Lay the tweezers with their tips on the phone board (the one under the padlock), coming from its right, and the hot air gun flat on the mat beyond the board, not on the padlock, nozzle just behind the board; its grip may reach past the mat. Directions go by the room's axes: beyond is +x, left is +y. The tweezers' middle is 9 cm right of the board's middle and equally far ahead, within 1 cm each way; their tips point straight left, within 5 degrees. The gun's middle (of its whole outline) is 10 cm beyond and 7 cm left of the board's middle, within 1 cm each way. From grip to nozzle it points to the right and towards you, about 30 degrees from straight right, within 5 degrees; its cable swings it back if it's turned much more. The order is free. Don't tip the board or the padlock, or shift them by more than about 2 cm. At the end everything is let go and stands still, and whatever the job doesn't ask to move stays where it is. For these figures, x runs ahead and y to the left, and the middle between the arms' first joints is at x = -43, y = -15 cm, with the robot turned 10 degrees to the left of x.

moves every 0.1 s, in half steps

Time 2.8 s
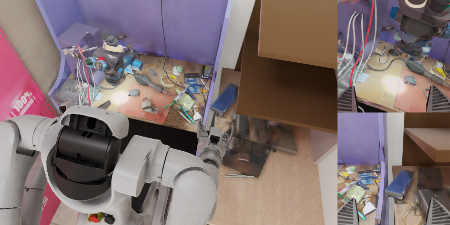C554 R551708388525536590596500474118e489668237 L422713419521540589595470491120e399666258

R509504494495490497496
R517508487490478492495
R521510484489472488489
R522510482487468489493
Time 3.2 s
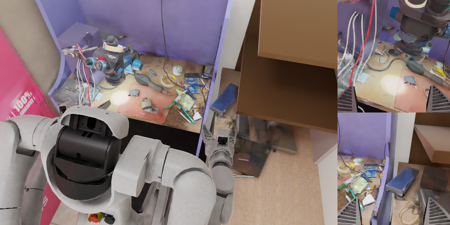C554 R555709385513541590599493489108e498673237 L422713419521540589595470491120e399666258

R524514481484466488490
R525514483486466487493e610520494
R525512483486466487489e612506495
R524512481486466487493
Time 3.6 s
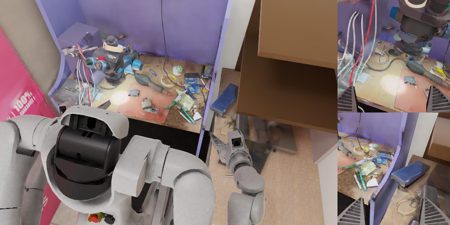C554 R560712381497549587598485511095e516677236 L422713419521540589595470491120e399666258

R525510483486466487490
R526510483486466487493
R526510481486466487490
R527510478486466487493
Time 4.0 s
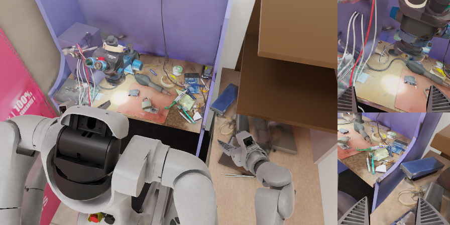C554 R565715375480560577590480539079e538674238 L422713419521540589595470491120e399666258

R529512478486464487490
R531514475486464485494
R531512475486466485491
R530512473486466487494
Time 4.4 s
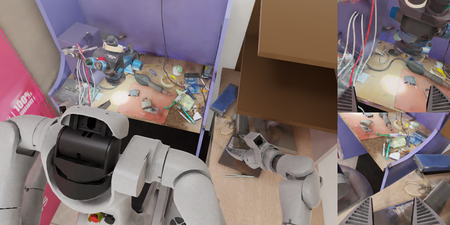C554 R570719370468570564575478562066e554669243 L422713419521540589595470491120e399666258

R532514471486466487491e576438521
R532514471486466485495e573428520
R523524463484464486492
R525522460484464488495
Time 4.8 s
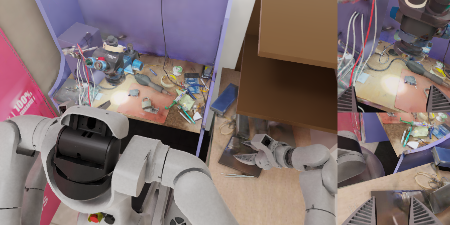C554 R576722363461579548556479580055e567659248 L422713419521540589595470491120e399666258

R531518461486466487492e550450534
R532518463486466485495e548442535
R523526455484464488492
R524524458484466488495
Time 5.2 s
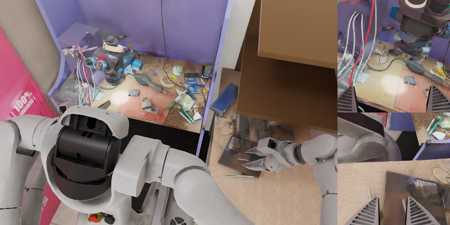C554 R582726354459586530533484593044e575651255 L422713419521540589595470491120e399666258

R519512476492480492500e525464524
R515510479492482494495
R511516472490480494495
R513512478492482494500
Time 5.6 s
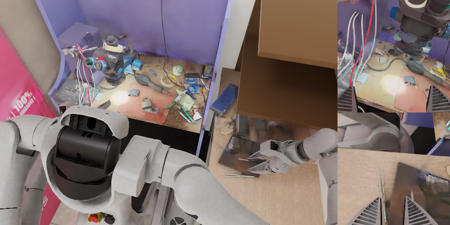C554 R585728350460590520520487597038e579646260 L422713419521540589595470491120e399666258

R511510480492486494500
R507508486495492495500
R505506486495492497500
R508504490497492497500
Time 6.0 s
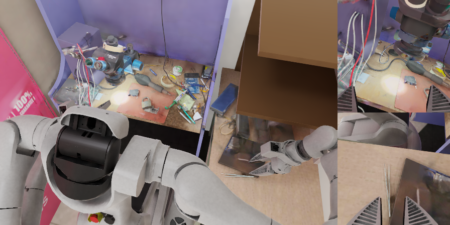C554 R586730348462591514514490599038e581643262 L422713419521540589595470491120e399666258

R507506488497492497500
R508504490497492497500
R508504490495492497500
R507506488495492497500
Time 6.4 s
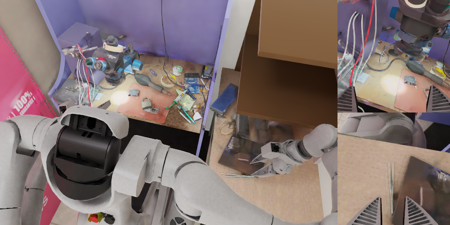C554 R588730346463592511509492599038e582641264 L422713419521540589595470491120e399666258

R503506489498494499500
R503502495
hold
hold
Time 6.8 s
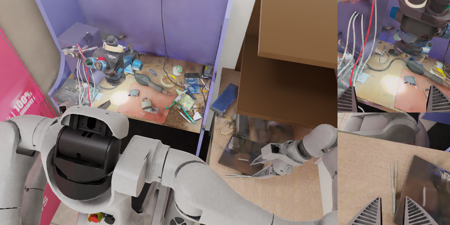C554 R588731345463592509507493599038e582641264 L422713419521540589595470491120e399666258

hold
R484512502500498500494
R467526507500498500494
R450540507498500501493
R448544505
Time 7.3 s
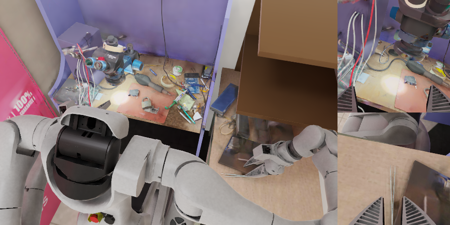C554 R582735347463592509506492600030e582641264 L422713419521540589595470491120e399666258

R455536503e493522489
R466534503e494524493
R481524515
R484524508
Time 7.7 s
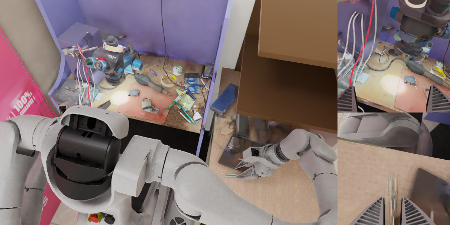C554 R575743348463592509506493600028e581644263 L422713419521540589595470491120e399666258

R488518503
R492518500
R496520499
R497518497e498514499
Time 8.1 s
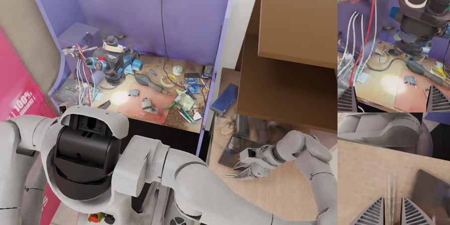C554 R573746348463592508506493600028e581644264 L422713419521540589595470491120e399666258

R497516497e497514497
R502508506
R501510502
R500512500
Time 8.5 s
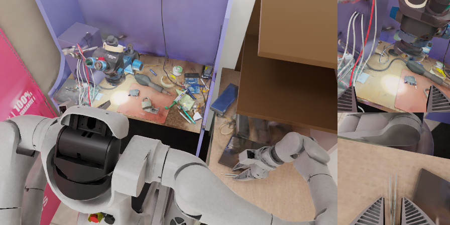C554 R573748348463592509506493600028e581646264 L422713419521540589595470491120e399666258

R500512500
R500510500
R499506498
hold
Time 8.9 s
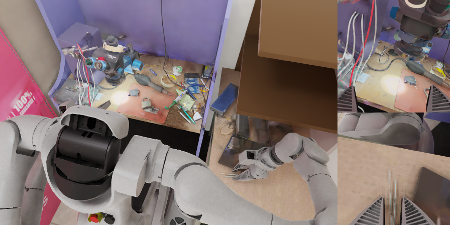C554 R573749348463592509506493600028e581646264 L422713419521540589595470491120e399666258

hold
R498504499500500500487
R498504499500500500487
R498502501500500500481
R500502500500500500487
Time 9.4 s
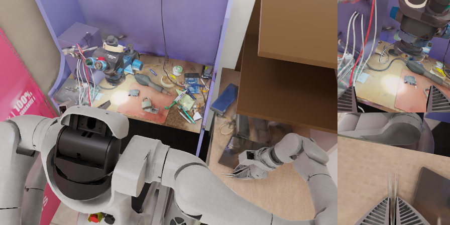C554 R573749348463593509506493600008e581646264 L422713419521540589595470491120e399666258

R500502500500500500493
R498502499500500500493
R498502499500500500493
R498472501
R500442500
R491416515506508500493
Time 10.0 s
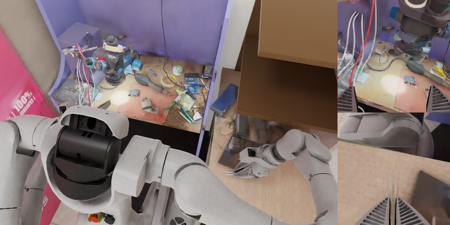C554 R573742348463593509506493600008e580645262 L422713419521540589595470491120e399666258

R479406524512514499493
R466432536518524497493
R458462546520530497493
R475482529514520498493e481490466
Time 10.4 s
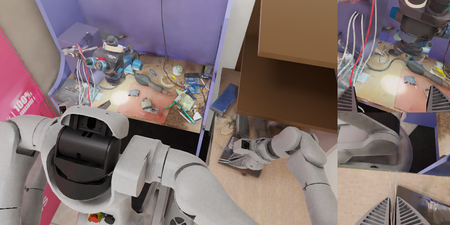C554 R566730356467591525520481596008e575645252 L422713419521540589595470491120e399666258

R477484531514520498493e476494465
R463484541518526497493
R453482548522530496493
R453484548522530496493
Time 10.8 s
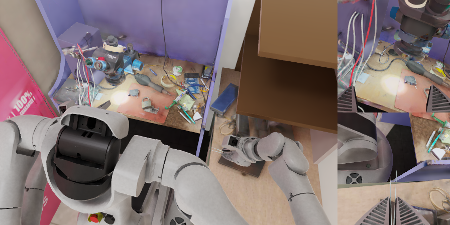C554 R558726365475587543536467587008e569645245 L422713419521540589595470491120e399666258

R469490531512520499493e472526479
R469490531510516499493e483530492
R463484549516520498493
R457486549516520498493
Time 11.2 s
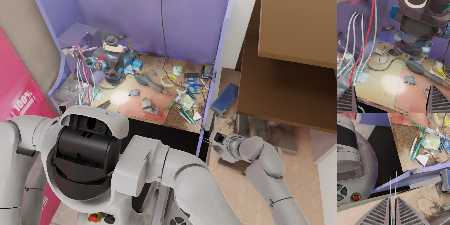C554 R551724374483582554547459578008e566650243 L422713419521540589595470491120e399666258

R457490549512518499493
R454490551508516500493
R448490555508514500493
R467492538506508500493
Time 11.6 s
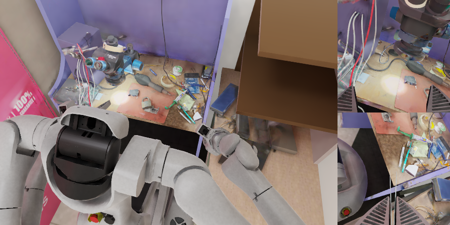C554 R542723383489579561555454570008e571656252 L422713419521540589595470491120e399666258

R469492539504506499493
R459498548502508501493
R454490560504506499493
R476484550505502497493
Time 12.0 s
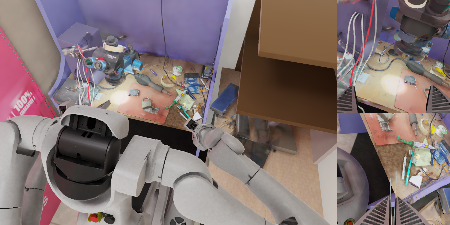C554 R532724390490579561560456567008e579661270 L422713419521540589595470491120e399666258

R484478558505500495493e542490605
R462500553498500501493e554460635
R469492572499500498493e561414654
R491478569503500495493e539448618
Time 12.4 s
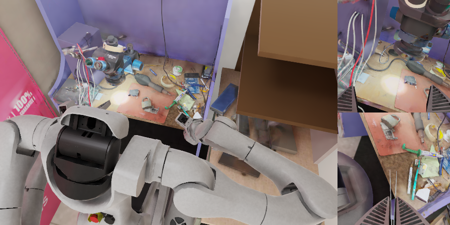C554 R523728395486581557560461569008e586658288 L422713419521540589595470491120e399666258

R493476576501500496493e501552628
R474482583496496499493e483580647
R448486594492490502493e480556669
R448480584496488501493e486524644
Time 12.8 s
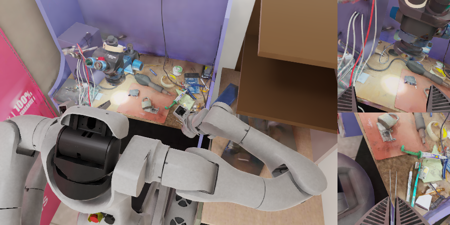C554 R520731403485584552561466572008e586665308 L422713419521540589595470491120e399666258

R446484587492484500493e486498642
R451490587488484503493e483486631
R457490588488484503493
R455500574487484505493
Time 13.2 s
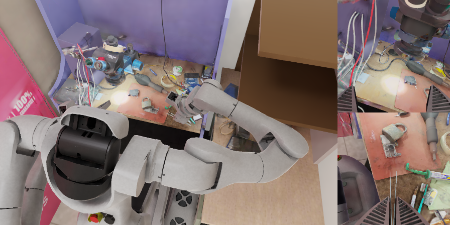C554 R510734416478589540553476582008e582664330 L422713419521540589595470491120e399666258

R452510560483484507493
R455508555485486506493
R461510549489488505493e479462568
R468514537491490504493e483466554
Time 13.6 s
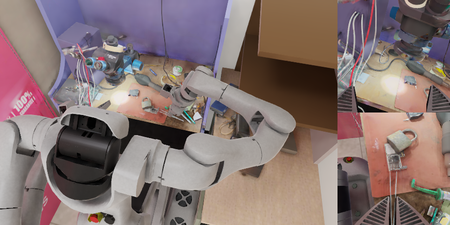C554 R502739424471592527545488588008e578660344 L422713419521540589595470491120e399666258

R477506537493494504493
R480508528494494502493
R483510515494494502493
R489510507
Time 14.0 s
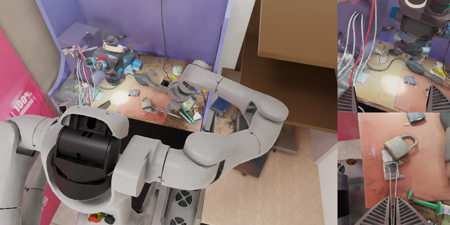C554 R499741428469593522542493590008e575657350 L422713419521540589595470491120e399666258

R497512503
R498514499e502490501
R497516497e502490501
R499506504
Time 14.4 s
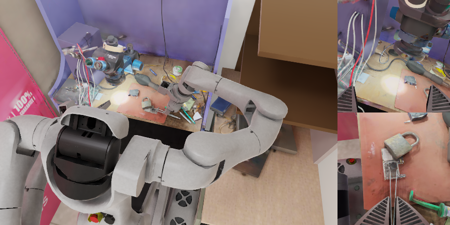C554 R498743429469593522542493590008e575657350 L422713419521540589595470491120e399666258

R499510502
R499514498
R499510498
R499506496
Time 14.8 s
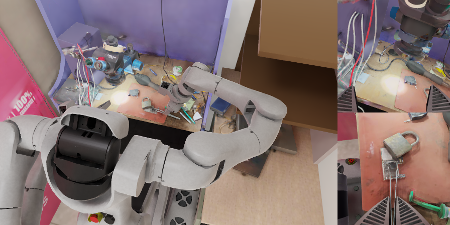C554 R498745429469592522542493590008e575657350 L422713419521540589595470491120e399666258

R499504498
R499504498
R499504498
R499504498
R499504496
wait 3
R501506498
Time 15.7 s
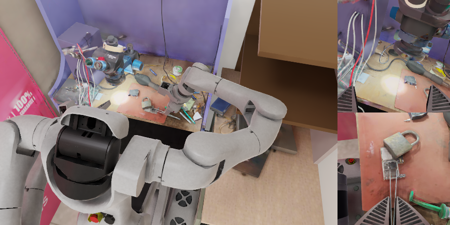C554 R498745429469593522542493590008e575657350 L422713419521540589595470491120e399666258

R503510497
R502506499500498500515
R502502499500500500515
R504502499500500500513
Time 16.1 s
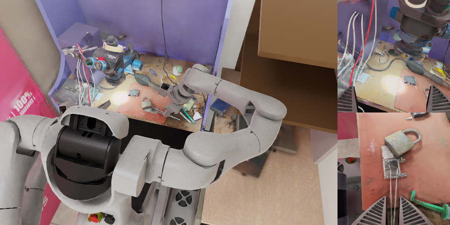C554 R499746428469592522541493591020e575657350 L422713419521540589595470491120e399666258

hold
hold
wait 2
R498474501503500497500
R497448505505500497500
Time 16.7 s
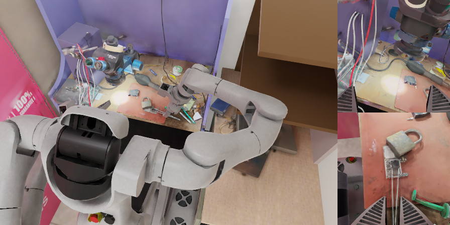C554 R498746428469593522541492591021e575657350 L422713419521540589595470491120e399666258

R495436545511506501510
R495442576515510502510
R492464581512512505515
R489480577508510508511
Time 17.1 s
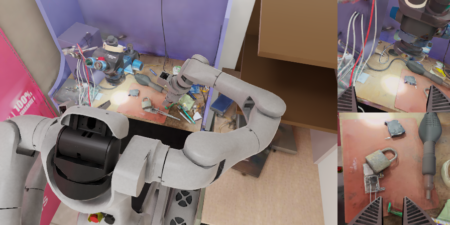C554 R497735441469590531547486587036e573655354 L422713419521540589595470491120e399666258

R488488573508510508506e481498522
R486488574508510508510
R484490574508510506510
R485490568508508506506
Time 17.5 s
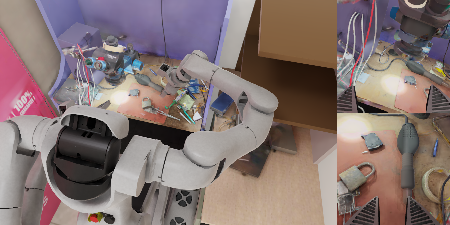C554 R495734455467587538553484583046e568656358 L422713419521540589595470491120e399666258

R476494566508506506507
R473498569506508507507
R473498555505506505500
R470502543
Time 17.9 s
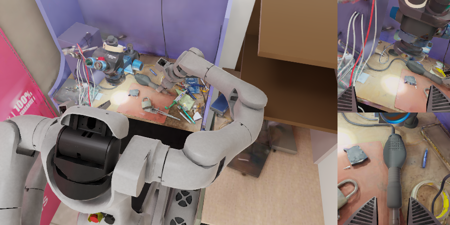C554 R491735466466584542557483580052e562658362 L422713419521540589595470491120e399666258

R468506535
R468508529
R474510519
R479508514
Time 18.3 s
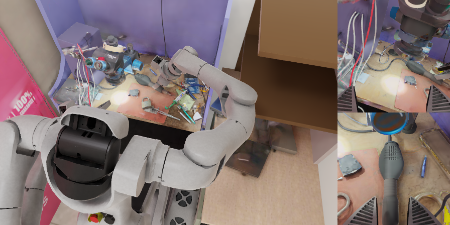C554 R486736472466584543557482580052e556659366 L422713419521540589595470491120e399666258

R482506511
R484506510
R487506507e484512502
R489506505e486512502
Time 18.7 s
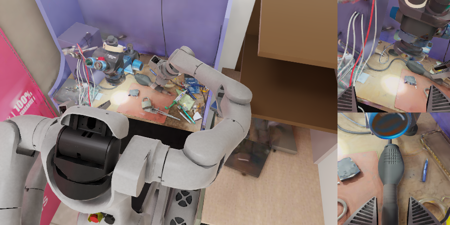C554 R484738474466584543557482580052e553660367 L422713419521540589595470491120e399666258

R489504505
R491502506
R490500509
R491500506
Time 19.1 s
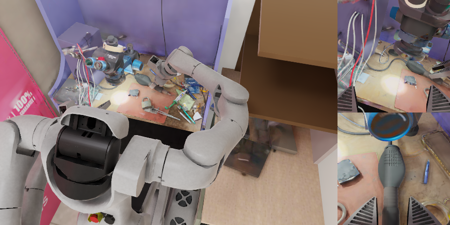C554 R483739474466584543557482580052e551661368 L422713419521540589595470491120e399666258

R495498503
hold
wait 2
R493508504
R487520507
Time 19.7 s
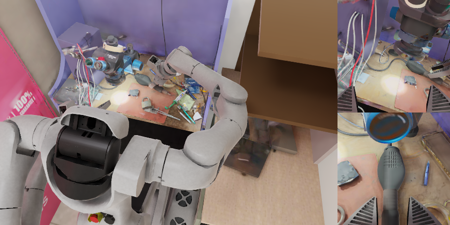C554 R482739476466584543557482580052e549661368 L422713419521540589595470491120e399666258

R483526507501500502494
R484528502501500502494
R492518500500500500460
R498510501500500500460
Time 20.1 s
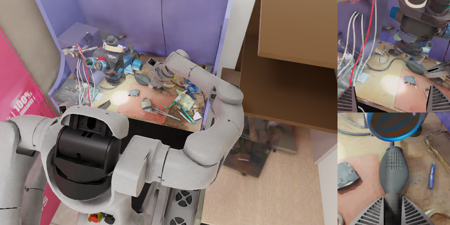C554 R479743476465583543558482580026e547663368 L422713419521540589595470491120e399666258

R500504500500500500474
R502504499499500498475
R501504498499500498475
R500488494500504500490
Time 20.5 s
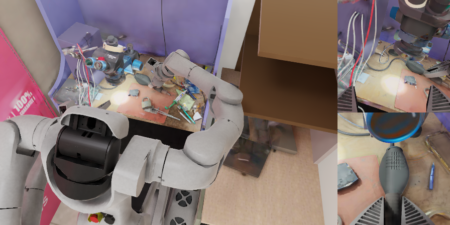C554 R479743476465583544558482580026e547664368 L422713419521540589595470491120e399666258

R499472490498508501490
R493474483498520501490
R490486478499530498490
R482504463498532499490
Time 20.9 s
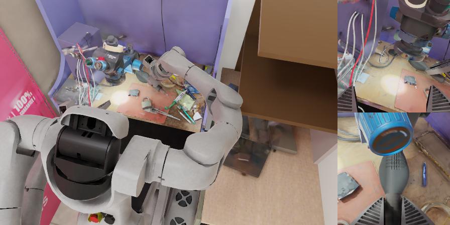C554 R478738475472583549568481571026e545666368 L422713419521540589595470491120e399666258

R481512459496528501490
R483516467496516501490
R487516473496512501490
R489506480498516501490e482514494
